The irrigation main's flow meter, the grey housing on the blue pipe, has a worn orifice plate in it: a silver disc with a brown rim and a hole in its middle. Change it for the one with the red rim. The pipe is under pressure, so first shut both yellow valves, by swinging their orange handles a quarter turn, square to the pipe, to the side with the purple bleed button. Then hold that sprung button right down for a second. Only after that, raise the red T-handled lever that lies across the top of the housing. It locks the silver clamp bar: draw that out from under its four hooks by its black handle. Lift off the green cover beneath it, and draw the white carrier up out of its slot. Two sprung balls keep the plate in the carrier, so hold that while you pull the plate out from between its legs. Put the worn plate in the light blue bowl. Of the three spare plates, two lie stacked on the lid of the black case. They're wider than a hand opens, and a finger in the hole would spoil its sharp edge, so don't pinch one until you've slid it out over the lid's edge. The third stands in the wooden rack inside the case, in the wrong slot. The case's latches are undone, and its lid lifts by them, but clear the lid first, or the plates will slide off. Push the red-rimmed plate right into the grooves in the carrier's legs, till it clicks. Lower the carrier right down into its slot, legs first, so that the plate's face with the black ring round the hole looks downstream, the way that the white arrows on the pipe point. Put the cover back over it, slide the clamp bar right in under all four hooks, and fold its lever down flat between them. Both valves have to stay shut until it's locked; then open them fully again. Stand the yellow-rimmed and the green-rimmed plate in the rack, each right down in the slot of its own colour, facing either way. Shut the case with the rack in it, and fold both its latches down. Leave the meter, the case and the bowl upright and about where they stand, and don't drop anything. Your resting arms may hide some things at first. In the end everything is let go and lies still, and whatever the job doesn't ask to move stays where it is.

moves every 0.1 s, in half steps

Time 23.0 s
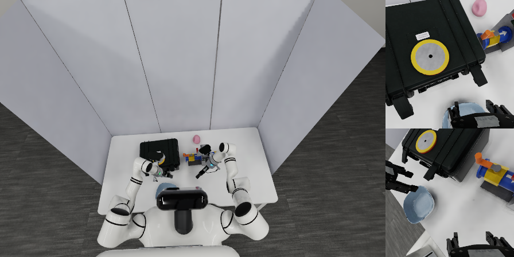C556 R506818368459590489564538567062e547740325 L452814365520596519597483482061e414749304

L500488500504514509487
L500478500509528516487
L501472502511532519480
L497472502510532520486e476478528
L498470501510532520480e474474532
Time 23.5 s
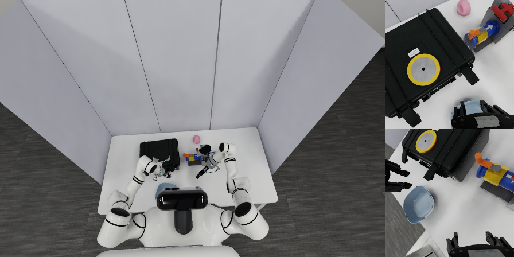C556 R506818368459590489564538567062e547740325 L452808365511597522591499458035e412746308

L495470504511532519486
L498472501511534519480
L498472501510532520486
L498472501510532520480
L500472503511532519486
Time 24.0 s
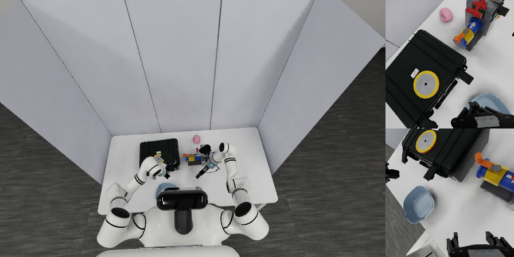C556 R506818368459590489564538567062e547740325 L452801365502596529573519434002e410742313

L500482503505518511500
L498494501502506503500
hold
hold
hold
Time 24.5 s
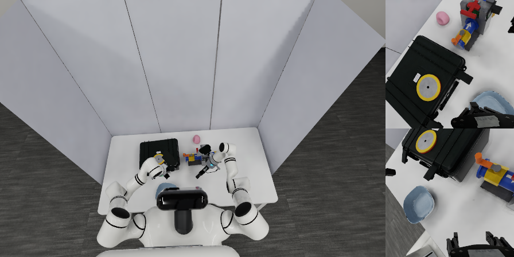C556 R506818368459590489564538567062e547740325 L451799365501595531569522431000e409741314

hold
L500502507e501498502
L501508522502508503500e500494507
L498516541503518508500e501490512
L494524559504524509500e500486517
L488528575505528511500e500482520
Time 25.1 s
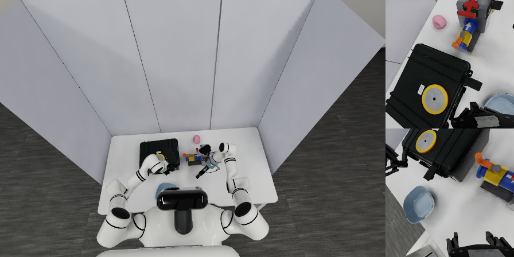C556 R506818368459590489564538567062e547740325 L450804375500594533556528422000e409739317

L479528587509530513500e501480522
L470526594512530516500e501478522
L459522597514532519500e502478523
L454514596514530519500e501478522
L448508588513524521500e503478520
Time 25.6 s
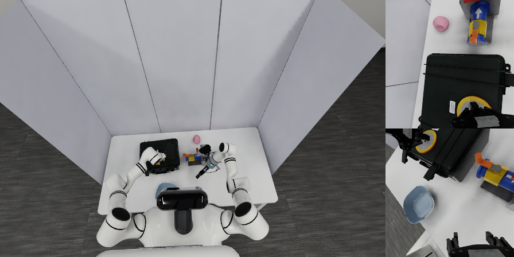C556 R506818368459590489564538567062e547740325 L441810399496590544525544413000e409734322

L453502574512520516500e503482518
L463498557509516513500e501486512
L475498533506508508500e502492509
L492498513e502496503
hold
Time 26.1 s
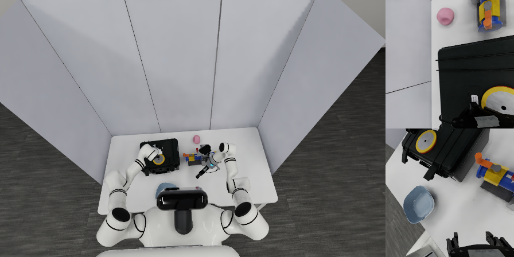C556 R506818368459590489564538567062e547740325 L434810408493587550512550414000e410731324

hold
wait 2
L498504501500498500500
L497508502500494500500
L498510501500494500500
L503508500499496498500
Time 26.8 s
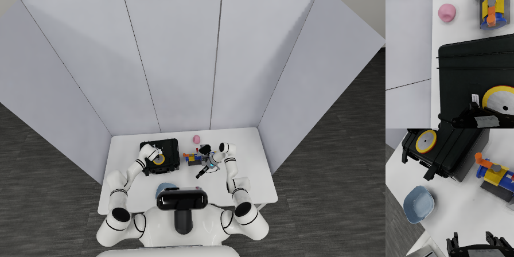C556 R506818368459590489564538567062e547740325 L433811409491587549515550415000e411731325

L502506499
L503504500
L504506499
L504508499
L503508498
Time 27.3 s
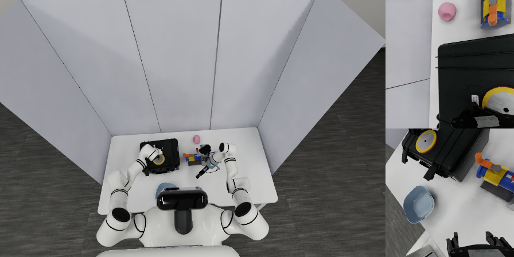C556 R506818368459590489564538567062e547740325 L433812409491587549516550415000e412731325

L502506499
L502506499
L503508498
L503508498
L503504498
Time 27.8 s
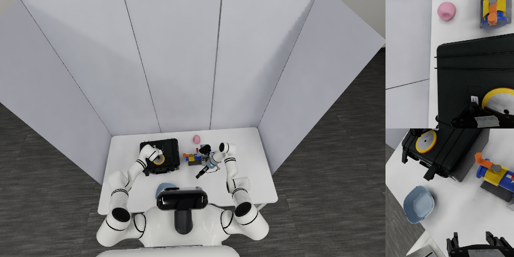C556 R506818368459590489564538567062e547740325 L433813409491587549516550415000e412732325

L502504499
L500506497
L502508499
L502508499
L503506498
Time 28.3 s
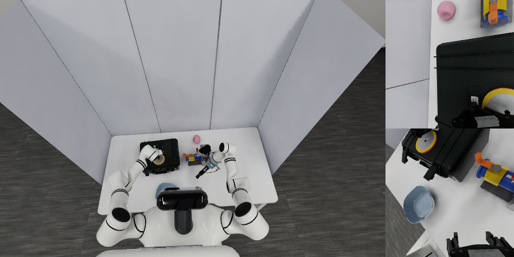C556 R506818368459590489564538567062e547740325 L433814409491587549516550415000e412732325

L502506496
L502506496
L502504496
L502504496
L502504496
L502504496
L502504496
L502504496
L502504496
L502504496
L502504496
L502504496
L502504496
L502498493
L502490493
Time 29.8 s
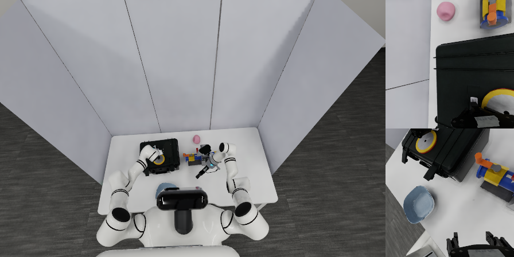C556 R506818368459590489564538567062e547740325 L433814409492587549516550415000e412732324

L500492493
L498494494
L498496491
L497496492
L497496490
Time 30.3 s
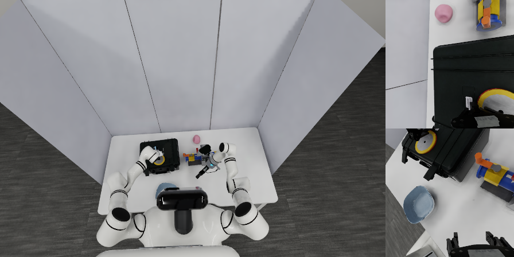C556 R506818368459590489564538567062e547740325 L434813406492587549516549414000e411733323

L499498486
L500498483
L500498483
L499498481
L499498481
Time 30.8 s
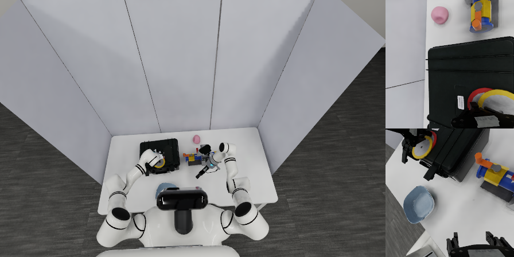C556 R506818368459590489564538567062e547740325 L435813401492587549516549415000e408735320

L498498487
L497498490
L496498495
L497498500
L495486504
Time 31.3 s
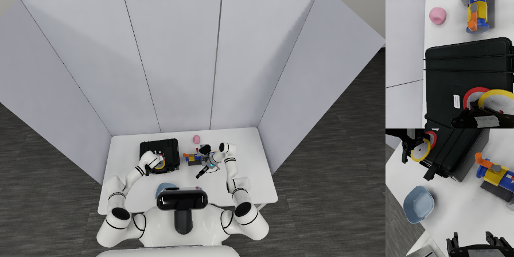C556 R506818368459590489564538567062e547740325 L435813399492587548516549414000e407736319

L495476506
L498472504508500501514
L499476496514502502505
L497488482517504503500
L495492479521506502500
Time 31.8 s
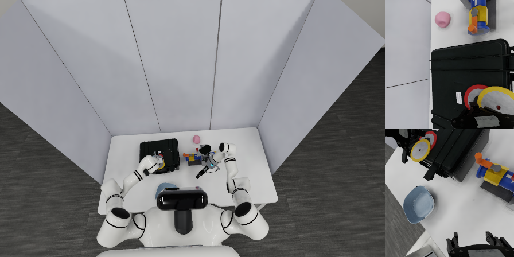C556 R506818368459590489564538567062e547740325 L436809397492582557514558419001e403738314

L497496475524506502505
L495496476524506502506
L499496476521506502505
L499494476521506502500
L502494476523506501505
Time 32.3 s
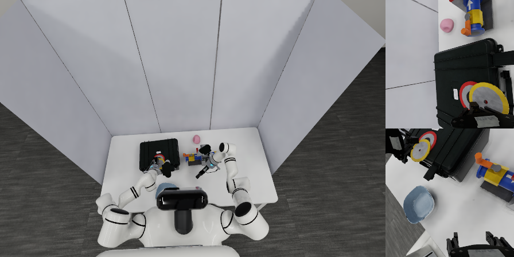C556 R506818368459590489564538567062e547740325 L435808391494568573509573432002e398745298

L501494474523506501505
L501496474521506502500
L499494476522506503500
L501496474524506502500
L501500474521506502500
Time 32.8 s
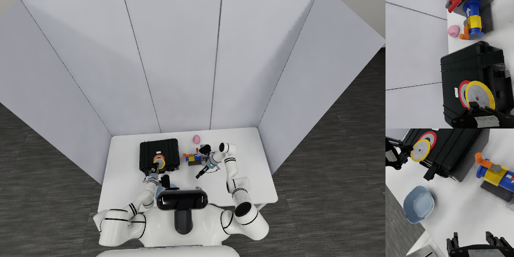C556 R506818368459590489564538567062e547740325 L436807384497552585506585448003e398749282

L501500484512504503500
L501500487512504503505
L501500484517504500505
L500506483514506502500
L501504487514506505505
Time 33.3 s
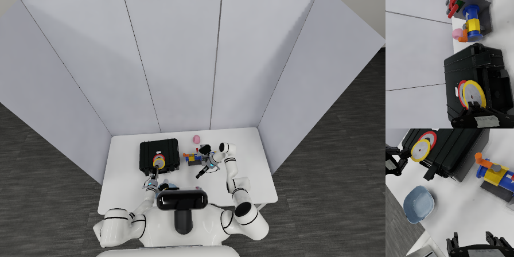C556 R506818368459590489564538567062e547740325 L436808380500541591504591459008e400751273

L501504487515504504500
L502506486512504503500
L501502492511504505500
L500502493510504503500
L501502494510504503500
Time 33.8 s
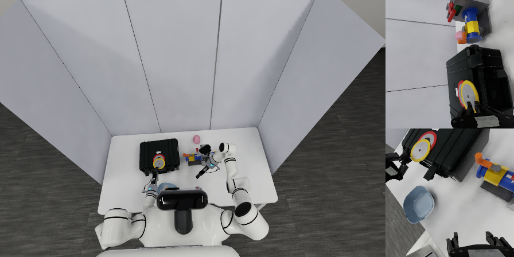C556 R506818368459590489564538567062e547740325 L436810377502532595502595468011e402751271

L502500496510504503500
L502500496508502501500
L500500497508502501500
L500500497507502502500
L502500499
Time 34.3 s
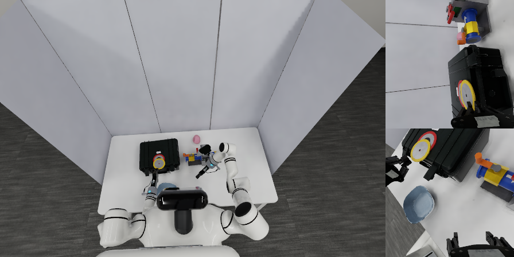C556 R506818368459590489564538567062e547740325 L436811375503526596500596474011e403752272

L504500499504502499508
L502498499507502500508
L502498499506502501505
L502500499504502502500
L502500499504502502500
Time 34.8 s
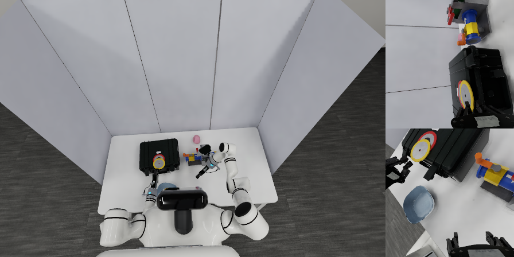C556 R506818368459590489564538567062e547740325 L436811375504523597500597477019e404752274

L502500499506502501500
L503498500506502501500
L503498500
L502500499504502499500
L502500496507502500500
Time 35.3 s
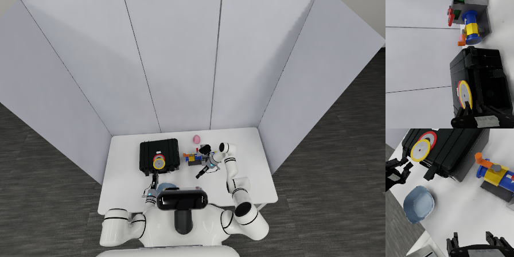C556 R506818368459590489564538567062e547740325 L436812374505519598500598481019e406753275

L503500498506502501500
L504498502
L502496503
L501496502
hold
R496488498496506508500 L500500510
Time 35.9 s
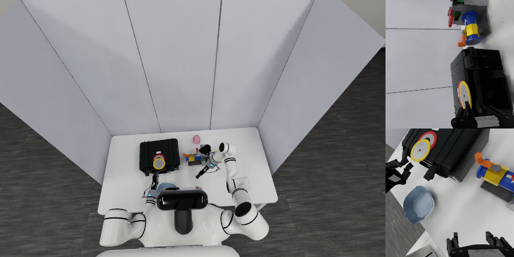C556 R505817368457590489564539566062e547740325 L436812374506518598499598482019e407754276

R495478496493512518500 L500504517
R498474497493514520495 L500506520
R499474496491512519495 L500506520
R496474495491512519493 L501504522
R496476495491514522500 L501502522
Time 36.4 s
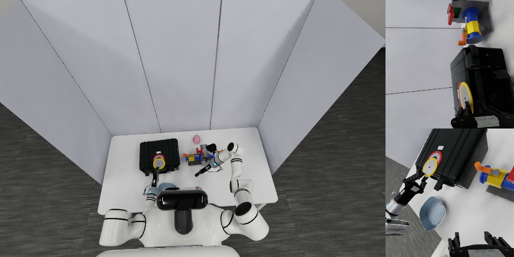C556 R503810367441580488563555556056e551740324 L436813379506517598499598483019e409754279

R496476495491514522495 L501500519
R498476494491514519500 L501500514
R496474495491514519495e526504488 L500500507
R496474495491514522500e527504490
R499474498491514522495 L498496501500500500491
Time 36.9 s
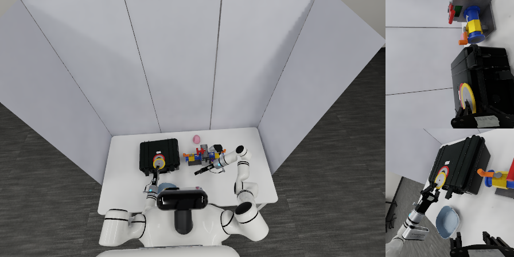C556 R502803366426566491557570543050e556742322 L437813381506517598499598483017e409754281

R498476494491514519500 L498490501500500500491
R496474495491514519495 L497486500500500500492
R494474495491512522500 L496486501
R492474493491512522495 L496492501500500500491
R496474495490514520500 L496498501500500500493
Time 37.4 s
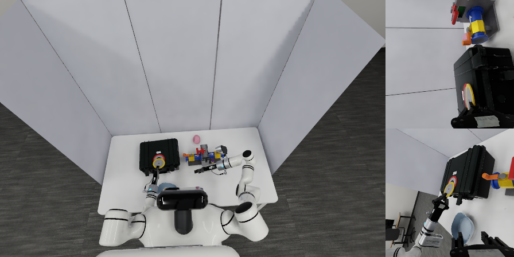C556 R500796365414551496547582531043e558744319 L437810381506517598499599483003e406753280

R495474494491514522500 L498490497
R492474493491512522500 L496480495
R492476493490512520495 L496476495
R494474495491514522495 L494476495
R494474492491514522494 L496474495
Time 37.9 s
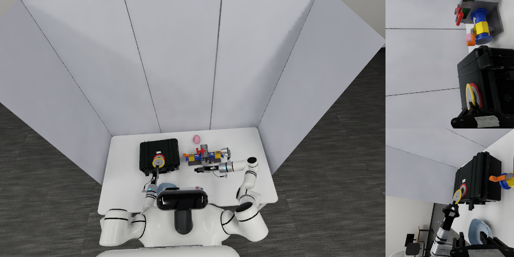C556 R499789364406534504534592519038e559747314 L437805380507517598499599483003e403752277

R492474493493512520500 L494474495
R494476495493512518495e504514472 L496486498
R494478495492510516500e505514474 L494498499
R499482498495510514500
R496486498495508514500
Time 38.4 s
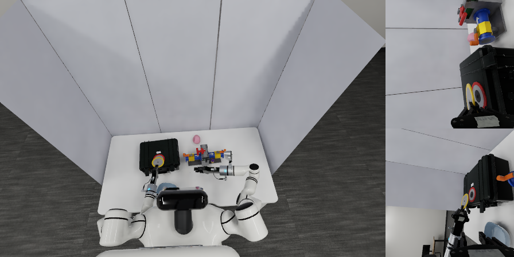C556 R498784363403521511522597511033e559750309 L437803379506517598499599483003e401751276

R495486496495508514500
R496486495495508511500
R498486497497506510500
R496488498497506510494
R496490498496506508494
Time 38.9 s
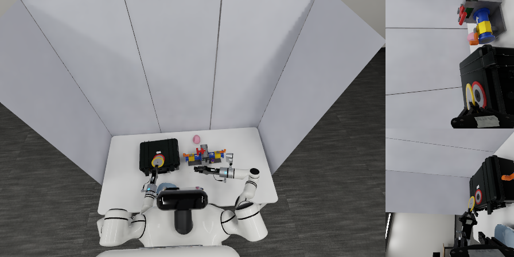C556 R497780363402512516514599506030e557751305 L436803379506517598499599483003e401751276

R498490497496504508500e507504485
R499490498498504507500e508504487
R504494502498506507500
R500494500498504507500
R499494498
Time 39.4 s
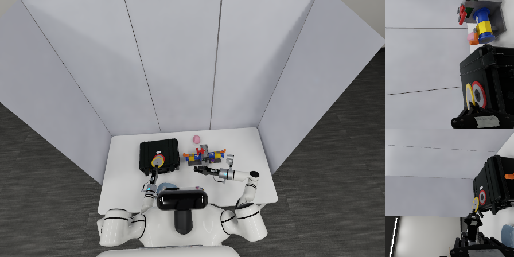C556 R496778362402507519508600504028e557752303 L436803379506517598499599483003e401751276

R499494498498502504500
R499494498498504504500
R499494498
R499494498499502506500e511502487
R500494500499502506500e513502488
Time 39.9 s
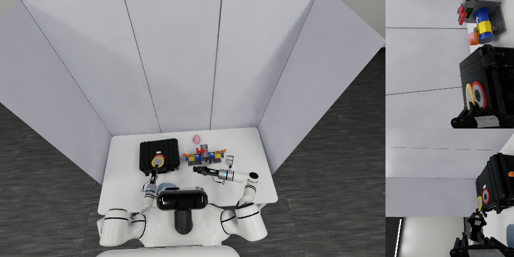C556 R496777362402504520504600503028e557753301 L436803379506517598499599483003e401751276

R505496504498506504500
R503496500
R499496498498502504500
R500494500498502504500
R499494498498504504500
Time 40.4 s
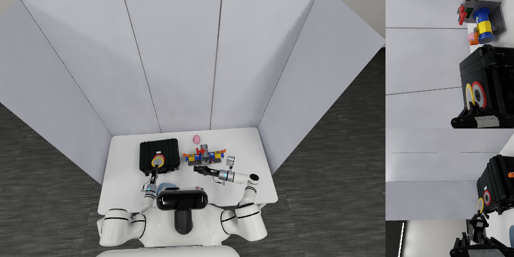C556 R496776362403502523502600501028e558754299 L436803379506517598499599483003e401751276

R499494498498504504500
Re511500492
Re515498497
R506500505
R504500502
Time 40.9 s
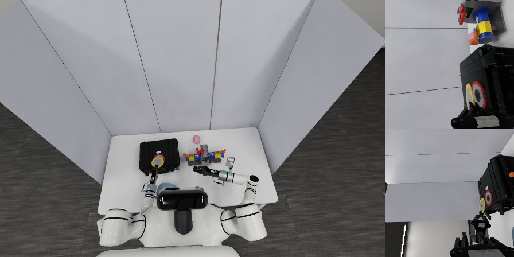C556 R496775362403500524500600500028e558754297 L436803379506517598499599483003e401751276

hold
hold
hold
hold
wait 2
L523488498502508499498e496498498
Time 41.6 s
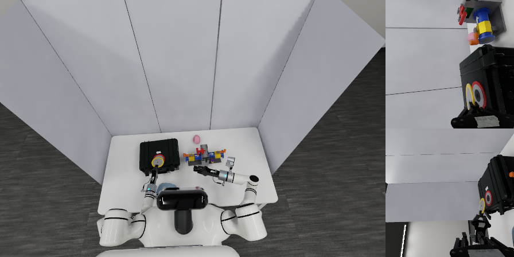C556 R496775362403500524500600500028e558754297 L437802379507517598499599483003e400750276

L579456489506526495498e485492496
L640418472514548492498e475486493
L672396444518562491498e468482491
L664394419519562496498e467480492
L631412414517552500497e471482494
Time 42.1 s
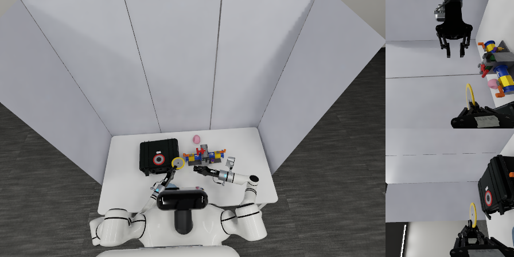C556 R496775362403500524500600500028e558754297 L473780367550503586500600497003e394747274

L581446438510532500497e482488496
L530480473503512500498e493496498
L505496494
hold
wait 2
R490502503
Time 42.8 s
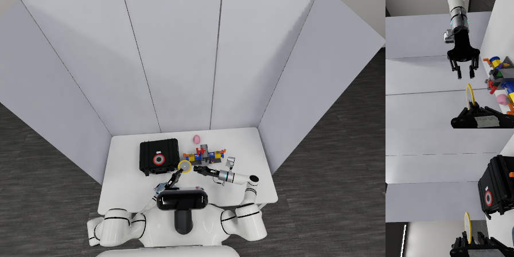C556 R496775362403500525500600500028e558754297 L480775361558501581500600499003e392746273

R481502504
R472502503
R471500501
R472500503
R472500506e503500500
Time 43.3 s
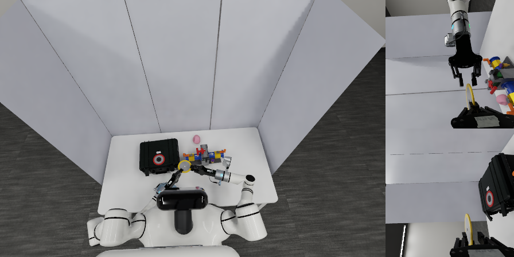C556 R490776363403501524500600500028e556754297 L480775361558500581500600500003e392746273

R475500503e510498500 Le505504486
R490498507 Le507504485
R496500505
hold
R497500500501498502473
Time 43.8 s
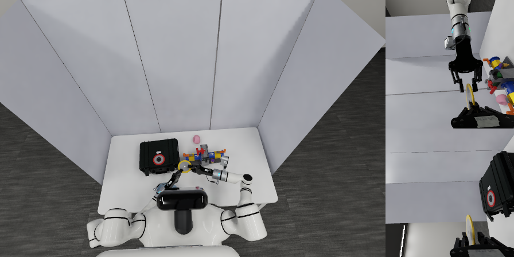C556 R488776364403500524500600500022e556754296 L480775361558501581500600499003e392746272

R497500500501498502473
R497498500500500500485
hold
hold
hold
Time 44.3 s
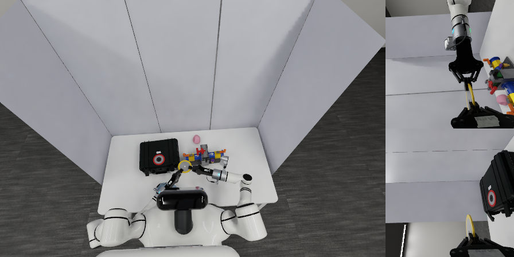C556 R487776364403500524500600500003e556754297 L480775361559500581500600500003e392746272

L500500500500500500518
L500500500500500500518
L500500500500500500513
hold
hold
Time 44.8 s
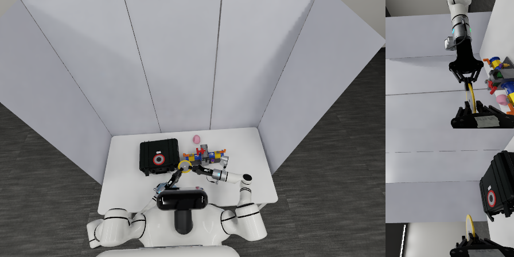C556 R487776364403500524500600500003e556754297 L480775361558501581500600499019e392746271

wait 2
L493500490
L487500482
L491502487
Re517498500 L491500487
Re520496497 L488500487
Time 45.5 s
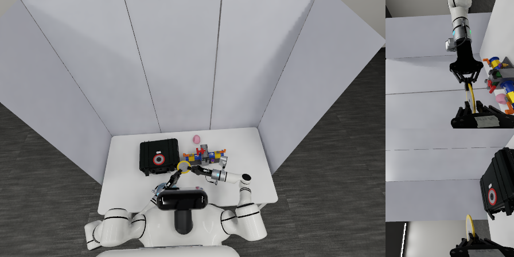C556 R486776363403500524500600500003e557754297 L478775358558500581500600500019e391744270

R510500507 L488502487
L487498492501500502494e495494484
R498502497 L486496495500500500494e495494484
L486496498
L488498497
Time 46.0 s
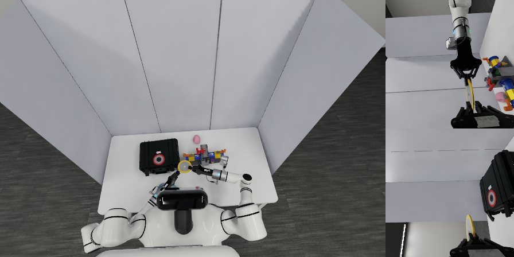C556 R487776364403500524500600501003e559754296 L474774357558500581500600500014e389743267

Re522496499 L489498498501500502494
Re523494498 L490496500501500502494
R508500504 L491494502
L491496502
R496500495 L493498500
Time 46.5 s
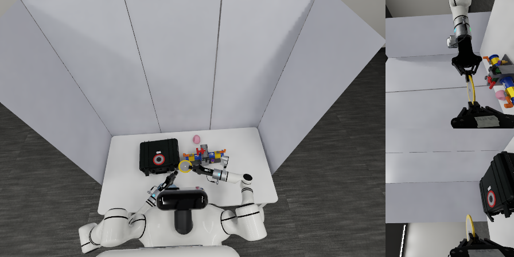C556 R487776364403500524500600500003e561753296 L472773357558500581500600500006e387741267

L493498500
L493500500
Re518494501 L493500500500500500493
Re521494502 L496498501500500500493e500498490
R506500505 L496498501e500498490
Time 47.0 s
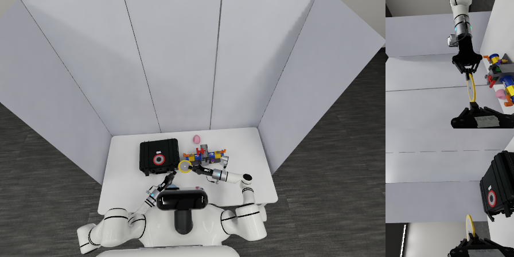C556 R487775364403500525500600501003e563753296 L471772357558500581500600500000e387741266

L494500499
R496502498 L494498499
R497500500 L494498499
L496498501
L496498501
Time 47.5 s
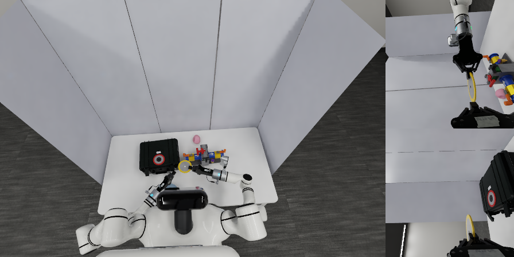C556 R487776364403500524500600500003e564753296 L470772357558500581500600500000e386740266

Re517494503 L496498501
Re517494503 L493498500
R505500504 L493498500
L496498501
R496502495
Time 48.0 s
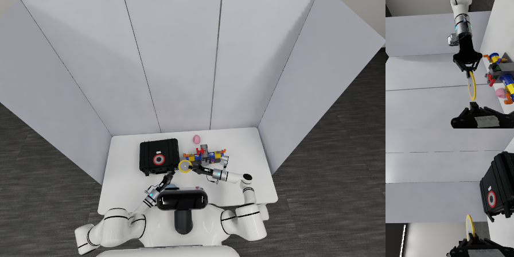C556 R487776364403500524500600501003e566752296 L469772357558500581500600500000e385739266

hold
hold
hold
hold
L500500503e498500504
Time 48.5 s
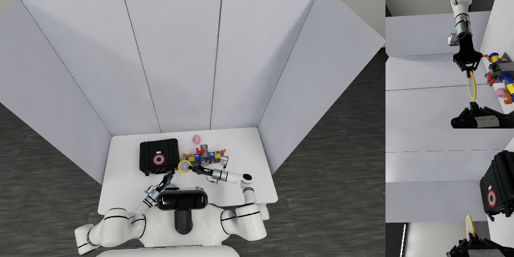C556 R487776364403500524500600501003e566752296 L469771357558500581500600500000e385739266

L494500509e498500507
L486502518501496502500e499500508
L477504529502492503500e501502512
L471504538502488503500e501504514
L465502548504486505500e501504519
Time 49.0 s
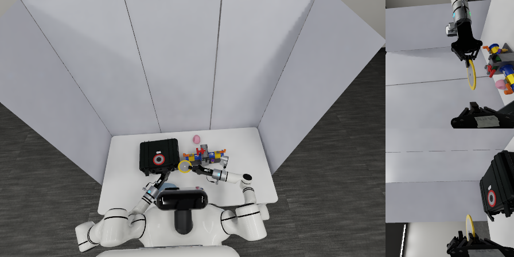C556 R487776364403500524500600501003e566752296 L463772364553500585497600502000e385740269

L459502552501484504500e503504520
L452500560501482504500e502504523
L447502563502480503500e503506528
L441504568502478506500e505506531
L434502573502476506500e505506531
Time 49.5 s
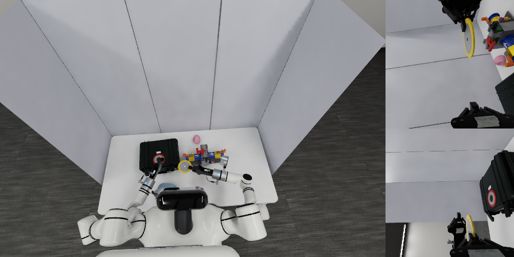C556 R487776364403500524500600501003e566752296 L449772380536501593491600503000e386741275

L428502575501474504500e506506535
L426504574499472506500e507504537
L423504571498472507500e507502537
L420504571496472505500e508502538
L418508567494470505500e510502540
